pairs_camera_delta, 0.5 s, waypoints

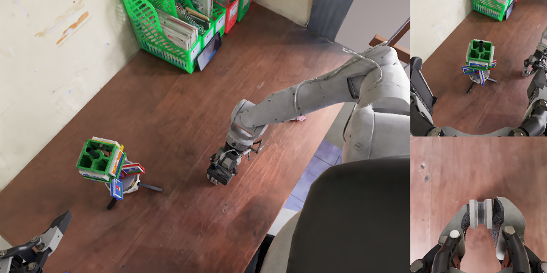R 34 140 891, -41 80 45, -82 -53 21, 26. L -255 105 388, 6 -70 71, 100 3 -5, 113. Camera 903, 0 -36 -93

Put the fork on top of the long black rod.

R: position x=+0 y=-18 z=-47 rotation rx=+0.0 ry=+0.0 rz=-0.4 grip=-26 | L: position x=-1 y=+0 z=+1 rotation rx=+0.2 ry=-0.2 rz=+0.0 grip=+1
